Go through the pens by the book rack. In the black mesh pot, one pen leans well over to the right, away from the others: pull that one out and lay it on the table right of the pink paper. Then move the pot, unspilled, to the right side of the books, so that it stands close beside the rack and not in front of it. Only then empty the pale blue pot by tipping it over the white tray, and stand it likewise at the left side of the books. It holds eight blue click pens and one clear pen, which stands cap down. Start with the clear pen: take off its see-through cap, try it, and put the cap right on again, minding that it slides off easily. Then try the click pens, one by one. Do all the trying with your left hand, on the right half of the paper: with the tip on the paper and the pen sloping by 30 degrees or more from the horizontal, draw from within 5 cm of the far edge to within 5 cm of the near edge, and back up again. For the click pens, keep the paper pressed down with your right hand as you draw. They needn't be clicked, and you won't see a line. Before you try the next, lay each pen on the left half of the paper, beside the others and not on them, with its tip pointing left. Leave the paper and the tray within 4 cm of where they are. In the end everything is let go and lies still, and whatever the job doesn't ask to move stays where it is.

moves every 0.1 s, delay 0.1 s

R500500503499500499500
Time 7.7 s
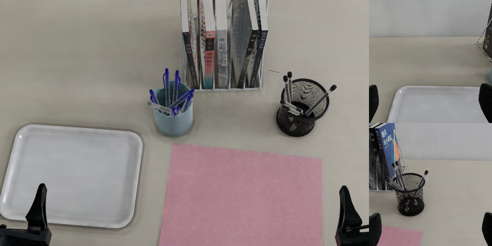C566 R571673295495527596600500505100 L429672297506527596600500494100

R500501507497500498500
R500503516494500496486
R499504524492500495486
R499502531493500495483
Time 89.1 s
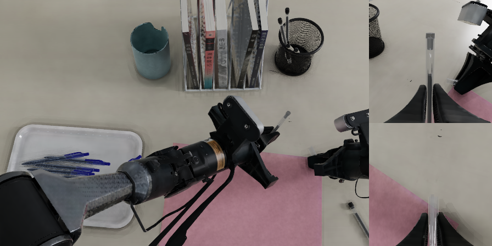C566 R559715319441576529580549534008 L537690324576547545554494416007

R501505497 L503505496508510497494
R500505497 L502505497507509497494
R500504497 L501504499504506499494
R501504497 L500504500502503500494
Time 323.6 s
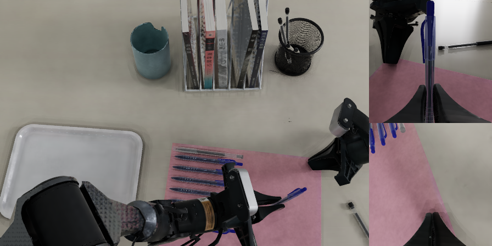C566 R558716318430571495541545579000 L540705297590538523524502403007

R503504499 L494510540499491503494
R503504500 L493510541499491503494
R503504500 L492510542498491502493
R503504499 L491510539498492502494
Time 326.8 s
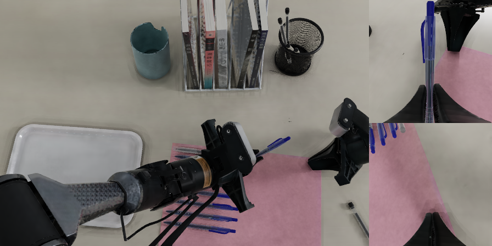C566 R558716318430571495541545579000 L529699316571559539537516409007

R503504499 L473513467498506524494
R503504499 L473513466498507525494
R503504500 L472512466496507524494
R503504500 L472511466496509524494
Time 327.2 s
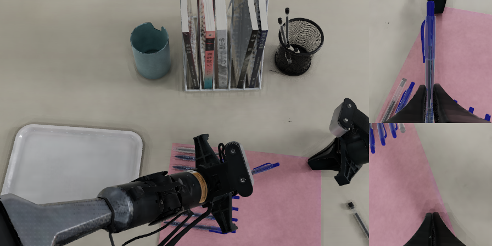C566 R558716318430571495541545579000 L521702307556576535526523406007

R503504499 L473511466494510523494
R503504500 L473510466493510523494
R503504500 L475508467491511521494
R503504499 L476507468490511521494
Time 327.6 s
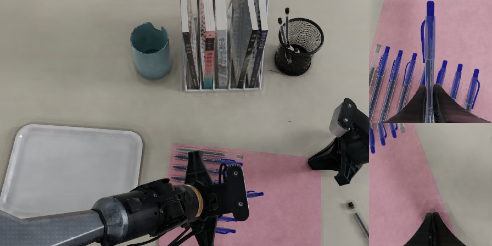C566 R558716318430571495541545579000 L512704298539588527512524404007

R503504500 L476508468489511520494
R503504500 L476508467487511520494
R503504499 L478510469487510518494
R503504500 L480512472487509517494
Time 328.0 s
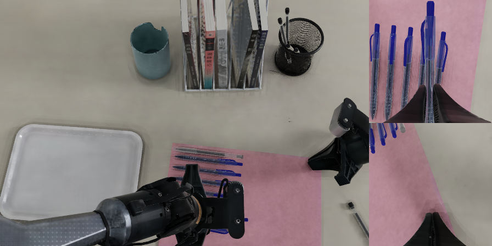C566 R558716318430571495541545579000 L503705288519597512495513401007

R503505500 L486512479491507512494
R503504500 L491516485494504508494
R503504499 L496518489496503505494
R503504499 L497520491496502504494
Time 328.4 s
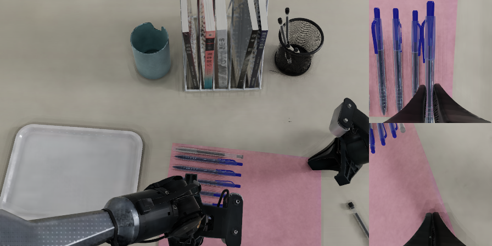C566 R558716318430571495541545579000 L499708284508600503488504401007

R503504500 L498517492497502502494
R503504499 L499515493498501501494
R503504499 L499515494
R503504500 L498516494
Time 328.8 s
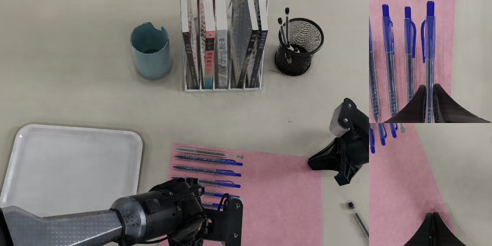C566 R558716318430571495541545579000 L499711283507600502487503401007

R503504499 L498516494
R503504499 L498515494
R503504500 L498514494
R503504500 L498511494
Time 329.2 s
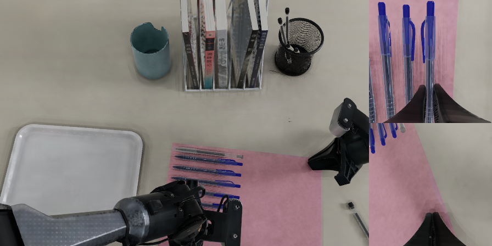C566 R558716318430571495541545579000 L499714283507600502487503401007

R503504499 L498509494
R503504499 L498508494
R503504500 L498508494
R503504499 L498507494
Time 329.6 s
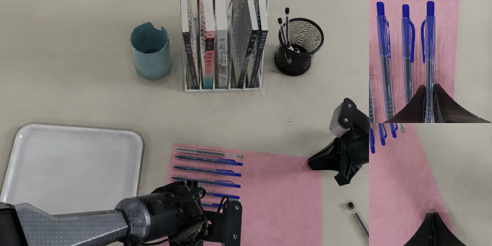C566 R558716318430571495541545579000 L499715283507600502487503401007

R503504499 L498506494
R503504500 L499503496
R503504500 L500502498
R503504499
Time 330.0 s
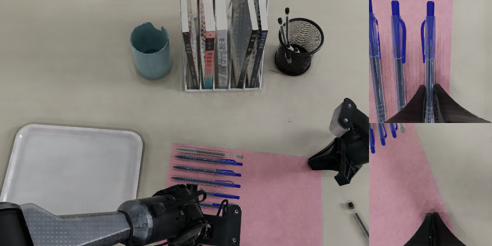C566 R558716318430571495540545579000 L498716282506600500487501401007

R503504499
R503504500
R503504500
R503504499
R503504500
R503504500
R505497500503501497505 L500500500500500500514
R507490500505502496505 L500500500500500500510
R514478498508505495510 L499494501500500500506
R520467497510508495510 L497489502
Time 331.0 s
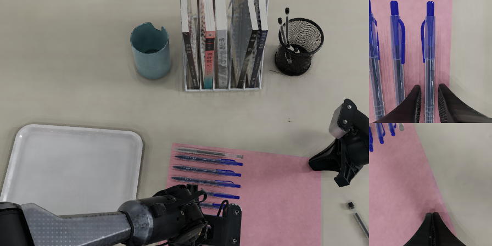C566 R559715317432573498543542580002 L498716281506600500486501401017

R518468497509507497505 L497489502
R523466495510509496516 L488481508500501501500
R528462492511512495516 L478474514500501503500
R529463492512513494522 L468473519500501503508
